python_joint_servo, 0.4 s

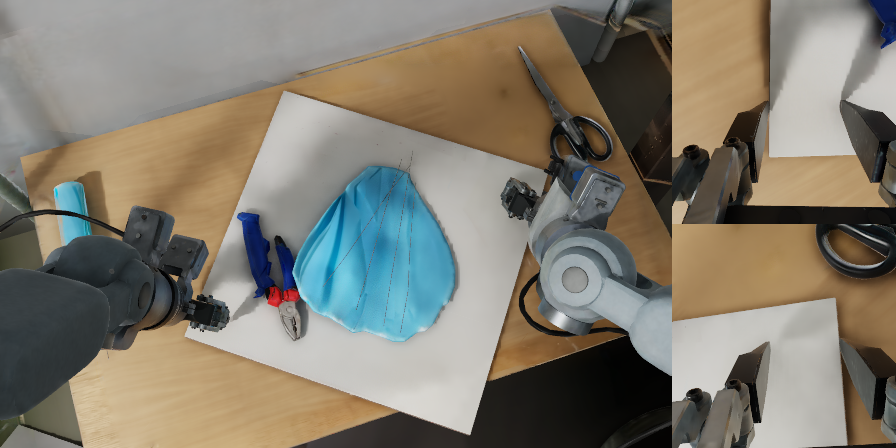R joints -32 36 -24 98 109 0 55, 575 -331 19, 63 -16 -76, -52 -81 -26, 47. L joints -46 -70 125 -85 -134 24 5, 519 115 17, 11 -26 -96, -52 -84 17, 47. Camera 166 46 1143, 35 -10 -93, -27 -96 0
right.servo_j([-0.551, 0.633, -0.419, 1.707, 1.896, -0.003, 0.968])
right.gripper.move(0.047)
left.servo_j([-0.799, -1.227, 2.185, -1.482, -2.332, 0.421, 0.092])
left.gripper.move(0.047)

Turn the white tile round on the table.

right.servo_j([-0.538, 0.645, -0.423, 1.698, 1.897, -0.025, 0.954])
right.gripper.move(0.046)
left.servo_j([-0.802, -1.229, 2.184, -1.508, -2.342, 0.414, 0.087])
left.gripper.move(0.046)
